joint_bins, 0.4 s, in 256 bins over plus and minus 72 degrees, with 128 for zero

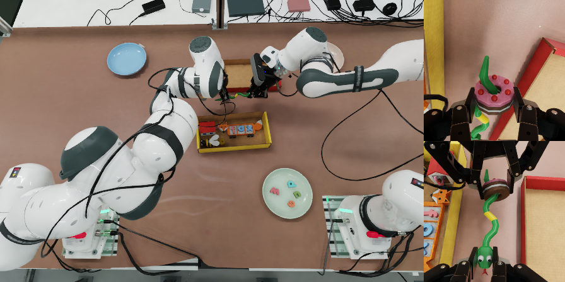R joints 143 -67 -108 -116 -61 139 -33, 499 -128 92, -5 47 -88, 100 10 -1, 23. L joints 92 -58 -124 -92 -69 128 -117, 502 -18 81, 9 -24 -97, 95 30 1, 47. Camera -12 26 938, 33 2 -94, -1 -100 -2

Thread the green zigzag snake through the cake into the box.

128 128 128 128 128 128 128 1 129 129 127 128 129 129 128 22
